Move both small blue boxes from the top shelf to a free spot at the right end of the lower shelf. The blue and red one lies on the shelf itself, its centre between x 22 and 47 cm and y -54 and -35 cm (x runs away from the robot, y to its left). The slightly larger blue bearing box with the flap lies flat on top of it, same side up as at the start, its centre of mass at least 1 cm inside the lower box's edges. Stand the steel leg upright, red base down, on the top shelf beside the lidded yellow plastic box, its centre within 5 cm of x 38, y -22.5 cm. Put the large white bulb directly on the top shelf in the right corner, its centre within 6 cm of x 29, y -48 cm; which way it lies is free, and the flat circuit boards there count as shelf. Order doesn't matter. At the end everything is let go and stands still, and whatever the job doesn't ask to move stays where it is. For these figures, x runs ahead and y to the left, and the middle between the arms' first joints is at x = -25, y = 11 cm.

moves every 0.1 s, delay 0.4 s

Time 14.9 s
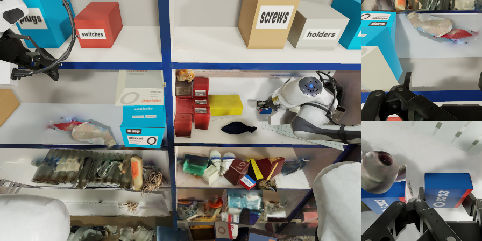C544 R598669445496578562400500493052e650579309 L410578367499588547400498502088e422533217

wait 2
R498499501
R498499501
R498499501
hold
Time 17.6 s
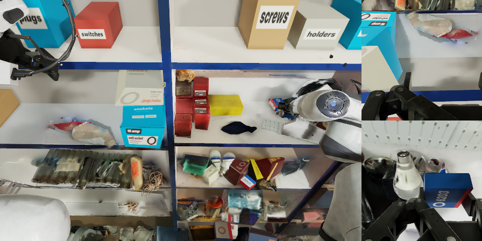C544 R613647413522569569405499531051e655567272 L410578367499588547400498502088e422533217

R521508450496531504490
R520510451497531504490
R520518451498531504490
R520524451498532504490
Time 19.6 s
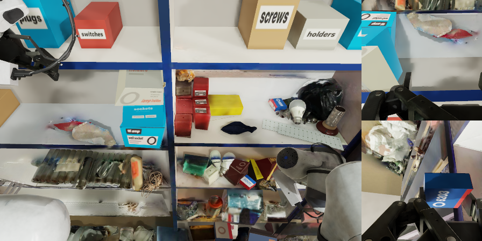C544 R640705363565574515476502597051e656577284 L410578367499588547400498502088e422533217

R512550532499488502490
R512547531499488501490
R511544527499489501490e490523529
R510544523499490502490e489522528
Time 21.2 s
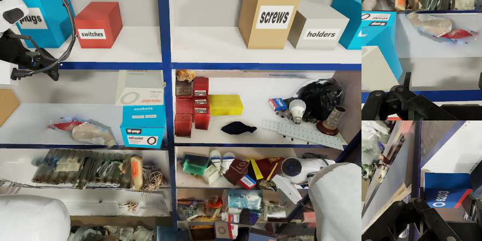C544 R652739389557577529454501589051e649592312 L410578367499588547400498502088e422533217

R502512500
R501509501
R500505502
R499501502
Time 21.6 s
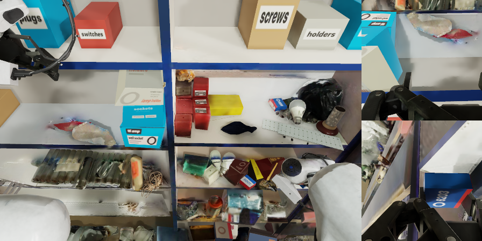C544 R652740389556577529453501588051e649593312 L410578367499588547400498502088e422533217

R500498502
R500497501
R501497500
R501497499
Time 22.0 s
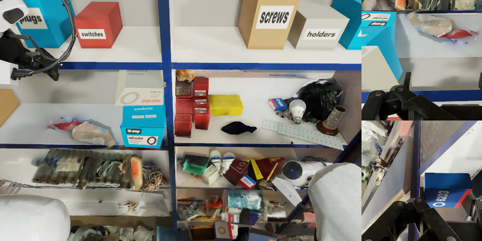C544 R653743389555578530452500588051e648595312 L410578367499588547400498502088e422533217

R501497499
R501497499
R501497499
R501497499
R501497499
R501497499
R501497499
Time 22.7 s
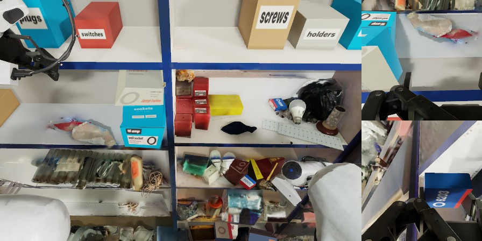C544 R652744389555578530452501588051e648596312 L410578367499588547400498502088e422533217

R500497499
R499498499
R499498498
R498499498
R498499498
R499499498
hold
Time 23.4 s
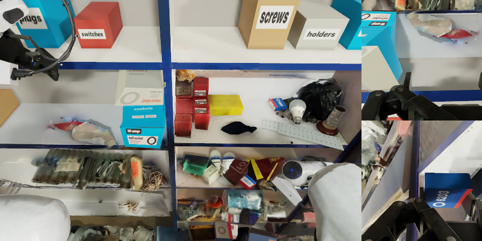C544 R653743390556577530451501587051e648595312 L410578367499588547400498502088e422533217

hold
R502505503500497500490
R503510508500494500490
R505516515500490500490
R508523520501488500490e490517514
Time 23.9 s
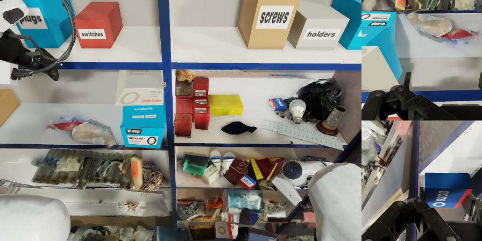C544 R652743389555578530451501587051e648595312 L410578367499588547400498502088e422533217

R507522517501491500490e489516516
R505527518500492499490
R501528519501493499490
R500528519501494499490
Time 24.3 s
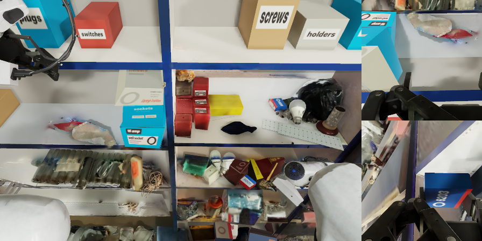C544 R653744391553578533446500584051e648595312 L410578367499588547400498502088e422533217

R500529515501496499490
R501529512
R501527510e487525513
R501525509e486522514
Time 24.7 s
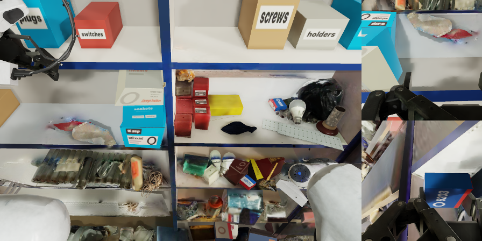C544 R655746393550578537440501580051e647596315 L410578367499588547400498502088e422533217

R501523510
R500522511
R500522511
R500520509
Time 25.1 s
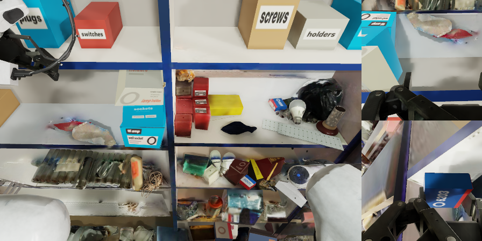C544 R655751395549578538438501578051e645600316 L410578367499588547400498502088e422533217

R500518507
R500515506
R500514506
R499513507
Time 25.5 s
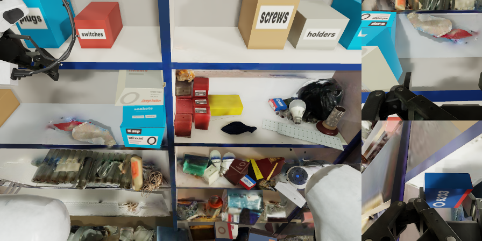C544 R655753396549578538437502577051e644602318 L410578367499588547400498502088e422533217

R499512507
R500511507
R502508506
R504504504
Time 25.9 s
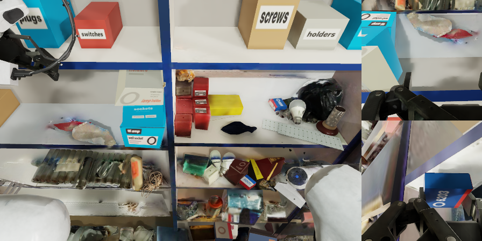C544 R655754396549578538437502578051e643603318 L410578367499588547400498502088e422533217

R504500502
R503499500
R501499499
hold
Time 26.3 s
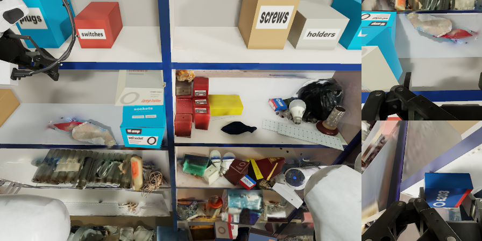C544 R654757397549578539437501578051e642606320 L410578367499588547400498502088e422533217

hold
hold
hold
hold
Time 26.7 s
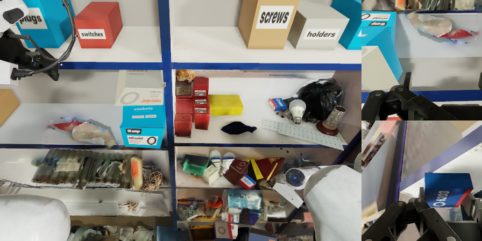C544 R655758398549578539437500578051e641607320 L410578367499588547400498502088e422533217

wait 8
R499499499500500500518
R499499499500500500518
R499498498500500500518
R499498499500500500513
R501497500
R503496501e497495506
R499493499501502498500e498491506
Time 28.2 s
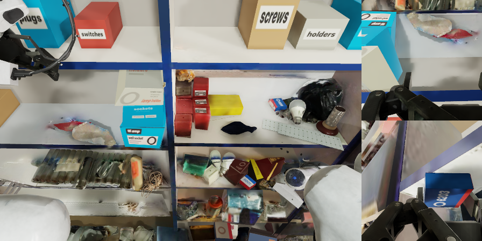C544 R655758398549578539437500578062e641607320 L410578367499588547400498502088e422533217

R495491495502503498500
R488486490503504496500
R481482486503505495500
R475476481503507494500
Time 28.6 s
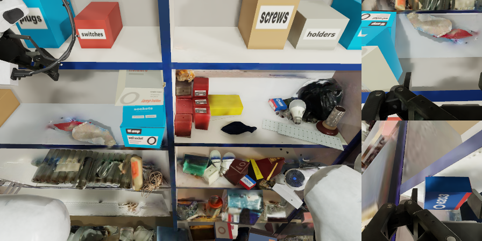C544 R654758397549578539437500578069e642606320 L410578367499588547400498502088e422533217

R471471478504508493500
R469463473504509493500
R468458468503510494500
R468450462502511494500
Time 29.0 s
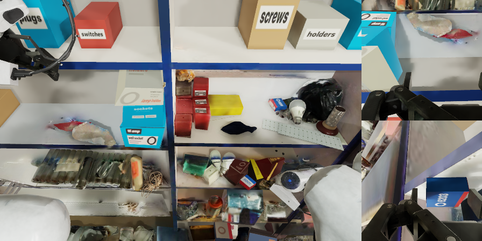C544 R652756394554575539442500581069e642604320 L410578367499588547400498502088e422533217

R469444456501512495500
R471438451499513496500e512462487
R472435448498513496500e515464480
R475433447497513498500
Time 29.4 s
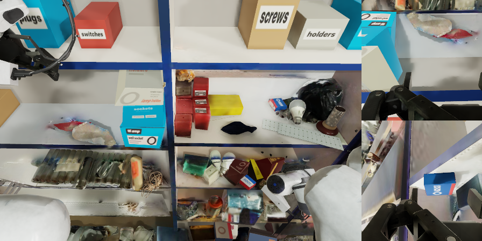C544 R642747388562569538449498586069e643598321 L410578367499588547400498502088e422533217

R477433447497513499500
R480430452496513500500
R482426458496512500500e516466463
R486422467495510501500e518466454
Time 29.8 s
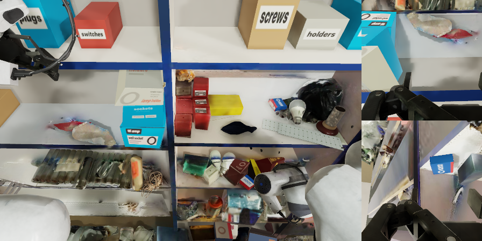C544 R632730378569564533459497591069e645589319 L410578367499588547400498502088e422533217

R489421471494509503500
R494423476493508506500
R497423482492506507500e512465438
R500423490492504507500e508464439
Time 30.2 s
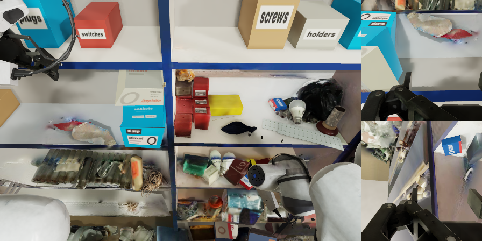C544 R624709368573563526470496595069e649580311 L410578367499588547400498502088e422533217

R501424496492502508500
R498429506492496507500
R494433515493491507500
R488444526493482505500
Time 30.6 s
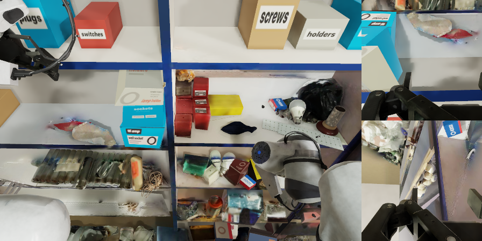C544 R622685366571568519479495598069e653571295 L410578367499588547400498502088e422533217

R484453534494476503500
R481467537495471501500
R480477538496469499500
R481486540498468498500
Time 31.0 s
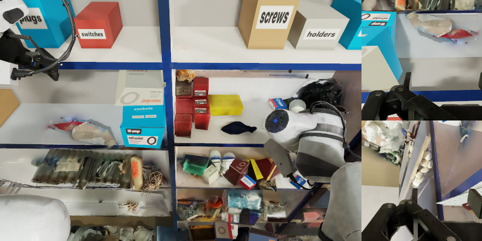C544 R624663369568571518478496597069e654563280 L410578367499588547400498502088e422533217

R483490542499467496500
R484494544500467496500e497494497
R485499546500467496500
R486502550501467497500
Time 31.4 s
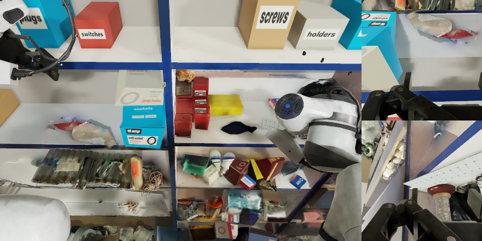C544 R619649382560571536450498587069e653559272 L410578367499588547400498502088e422533217

R487504553501467497500
R487506556501469497500
R486508558501471498500
R484511560501474499500
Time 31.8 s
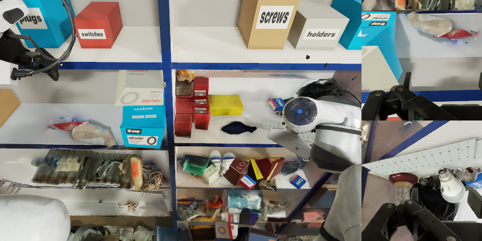C544 R614646395548567556425499566069e652558270 L410578367499588547400498502088e422533217

R483513562501476500500
R483516560500479501500
R484518558500482501500
R485519555500484502500
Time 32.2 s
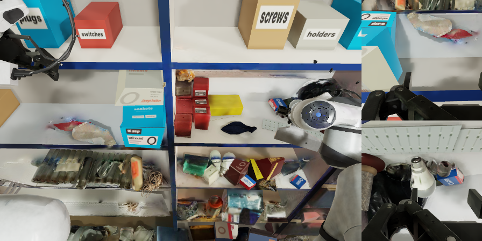C544 R612646408531564570409500540069e653559273 L410578367499588547400498502088e422533217

R485520552500486503500
R485520548500488504500
R486520545500489504500
R486519541500490505500
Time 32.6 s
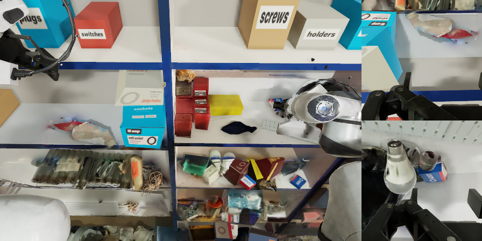C544 R609648423519563575403503522069e653561284 L410578367499588547400498502088e422533217

R487518538499490505500
R488517534499491505500
R488516531499492505500
R488515528498494505500
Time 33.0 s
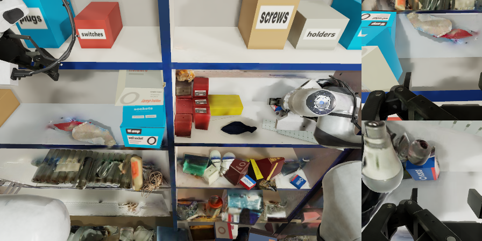C544 R608652434512563577401504512069e652565293 L410578367499588547400498502088e422533217

R488514525498494505500
R489512519498496505500
R490510515498497505500
R491509511498497506500
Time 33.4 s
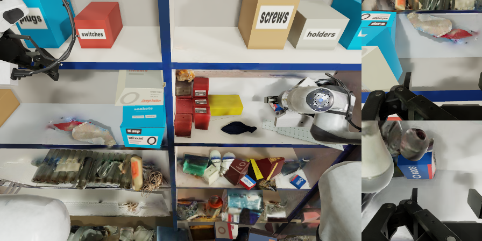C544 R607654441507562578400505505069e652569299 L410578367499588547400498502088e422533217

R491508509498497506500
R491508508498498505500
R491508508498498505500
R491508508499498504500
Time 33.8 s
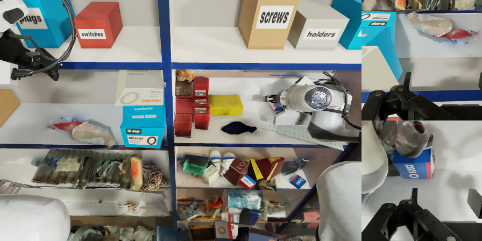C544 R606655445505562578400505503069e651571302 L410578367499588547400498502088e422533217

R492507507499498503500
R495505504
R498502502
hold
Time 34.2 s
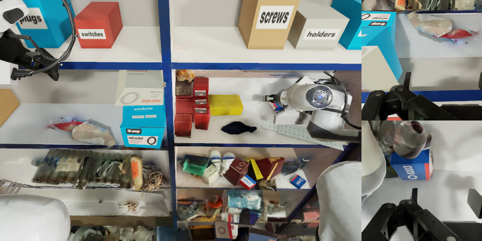C544 R606656445504563577400503502069e651572303 L410578367499588547400498502088e422533217

R502497498
R502496498
R502496498
R502496498
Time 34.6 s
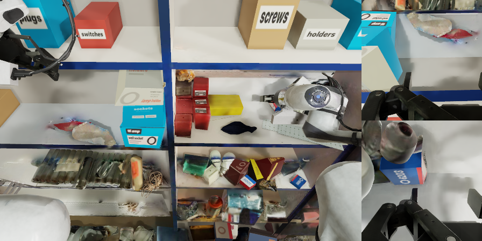C544 R603658447500564577400499500069e652577304 L410578367499588547400498502088e422533217

R502496497
R502496497
R502496497
R502497497
R501497497
R500498497
R499500497
R499500497
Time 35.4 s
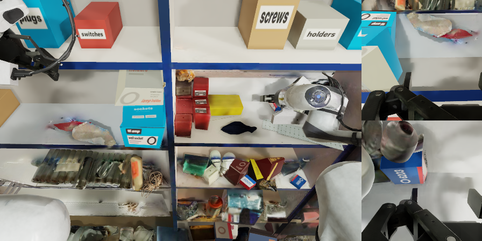C544 R604658448500564577400500500069e652577304 L410578367499588547400498502088e422533217

R500501498
hold
hold
hold
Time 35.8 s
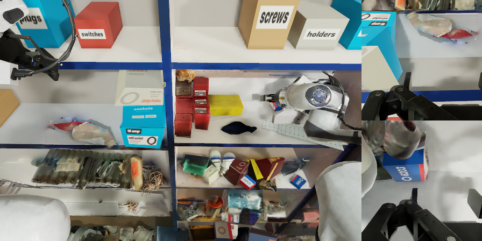C544 R604657447500564577400501500069e651576304 L410578367499588547400498502088e422533217

hold
hold
R502503505498500500500
R504506508496500500500
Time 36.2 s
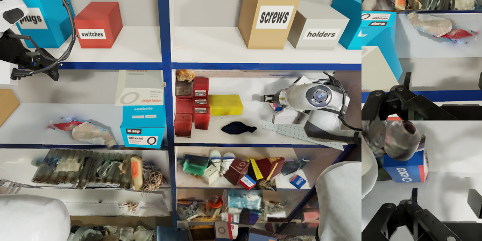C544 R604657447500564577400501500069e652576304 L410578367499588547400498502088e422533217

R506509512494499500500
R508511515494498498500
R506510516495498498500
R504510516497498497500
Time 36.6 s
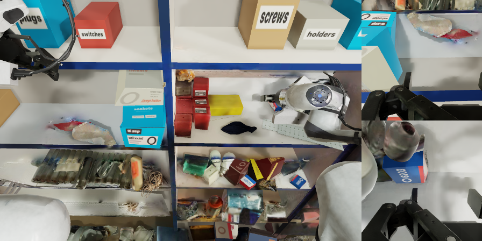C544 R604658446500565576400499501069e651575304 L410578367499588547400498502088e422533217

R503510514498497497500
R502511512498497498500
R502509510498497498500
R502509510498497498500
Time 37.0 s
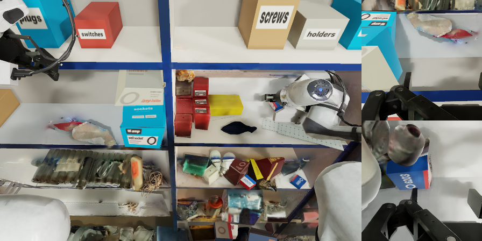C544 R606660448500569572400498502069e650575306 L410578367499588547400498502088e422533217

R501509510498497498500
R501508510499497498500
R501506509500497498500
R501504508500498498500
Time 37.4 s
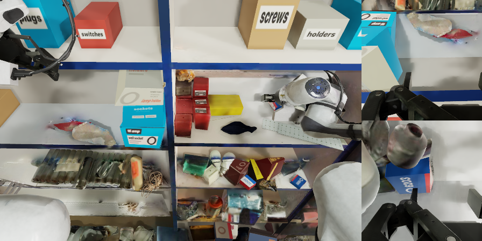C544 R606662449500571570400498502069e649574309 L410578367499588547400498502088e422533217

R501503508
R501503507
R501503507
R500503507
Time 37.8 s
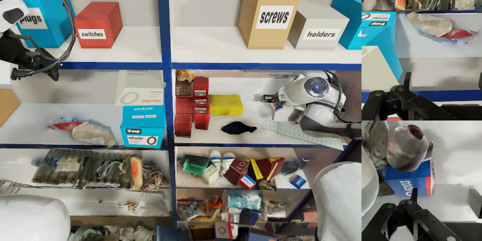C544 R606664450500572569400498502069e648575310 L410578367499588547400498502088e422533217

R500502505
R500501503
hold
hold
R501500498
